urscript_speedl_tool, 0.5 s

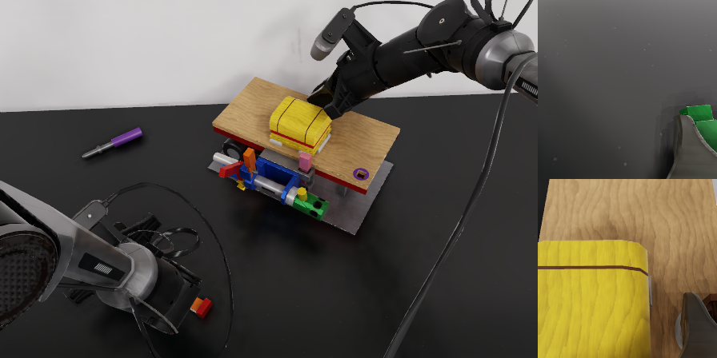R 62 456 522, -62 70 35, 49 0 87, 16. L -265 548 326, -65 49 58, 63 -8 77, 24. Camera 567, -2 78 62, 100 3 0

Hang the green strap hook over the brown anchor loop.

speedl(in_tool([-0.001, 0.002, -0.045, 0.01, -0.01, 0.01]), a=5) # right
rq_move(212) # right
speedl(in_tool([0.054, 0.011, -0.038, -0.04, 0.06, 0.15]), a=5) # left
rq_move(255) # left
